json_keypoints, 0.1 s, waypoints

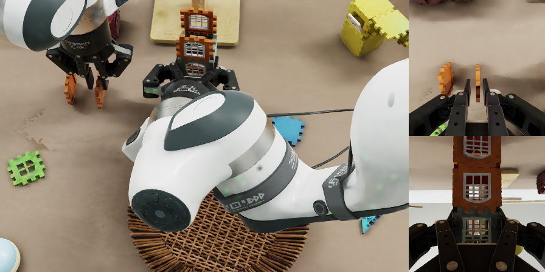R 567 35 112, 91 -7 -41, 7 100 0, 54. L 570 201 50, 1 0 -100, -4 -100 0, 22. Camera -7 2 867, 50 2 -86, 4 -100 0
{"right": {"points": [457.7, 43.1, 160.8, 564.4, -2.2, 112.3, 569.8, 72.1, 112.0]}, "left": {"points": [569.1, 201.3, 169.8, 569.2, 180.2, 49.8, 570.8, 221.7, 49.7]}}

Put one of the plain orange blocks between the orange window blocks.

{"right": {"points": [457.5, 43.6, 161.0, 565.4, 17.8, 112.1, 568.0, 52.5, 112.0]}, "left": {"points": [569.2, 200.5, 169.3, 568.6, 183.9, 49.3, 570.0, 216.9, 49.2]}}
